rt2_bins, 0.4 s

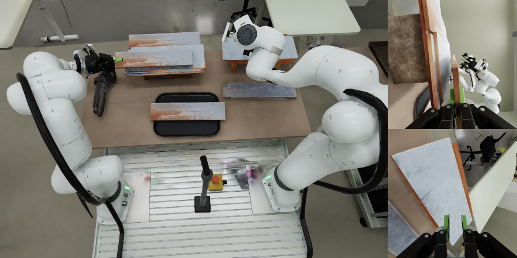R 590 -296 255, 63 -31 -71, 65 -30 70, 24. L 595 360 171, 16 -99 4, -1 4 100, 9. Camera -229 18 1069, 42 -1 -91, -6 -100 -2

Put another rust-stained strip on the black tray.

0 128 128 128 128 128 128 186 80 126 126 128 128 128 255
